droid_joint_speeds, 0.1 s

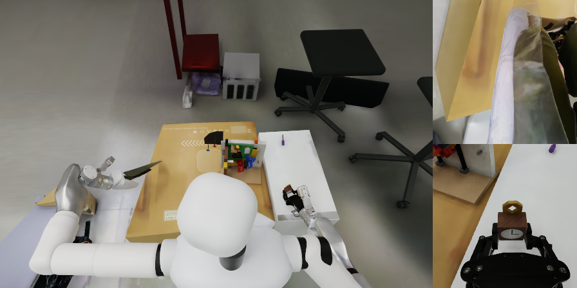R joints -45 41 9 -110 -55 -9 -1, 358 -321 55, 88 26 -40, 29 -96 1, 34. L joints -38 85 55 -82 -31 0 -66, 384 417 113, 19 -48 -86, 19 -84 51, 70. Camera -160 33 1250, 56 -1 -83, -4 -100 -1

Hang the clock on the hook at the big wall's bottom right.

[0.48, -0.28, -0.48, -0.09, -0.24, 0.57, 0.43, 1.00, 0.00, 0.00, 0.00, 0.00, 0.00, 0.00, 0.00, 0.00]
